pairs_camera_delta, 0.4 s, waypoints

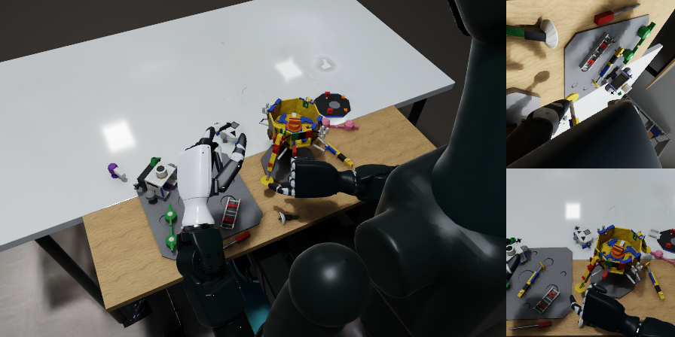R 55 38 980, -78 14 60, -61 0 -79, 45, tips -28 47 215, -21 107 209, -28 67 143, -46 80 131, -69 89 130. L -32 -71 755, 58 -77 24, -79 -61 -5, 23, tips 8 71 218, 2 115 213, 16 73 153, 34 84 140, 58 94 142. Camera 901, 0 -63 -78

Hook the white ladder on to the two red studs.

R: position x=-39 y=+25 z=+5 rotation rx=-21.4 ry=+17.5 rz=+1.1 grip=+7 index index_x=+0 index_y=-1 index_z=+0 | L: position x=+0 y=+0 z=+0 rotation rx=-0.1 ry=+0.1 rz=+0.1 grip=+6 thumb thumb_x=+0 thumb_y=+0 thumb_z=+0 index index_x=+0 index_y=-1 index_z=+0
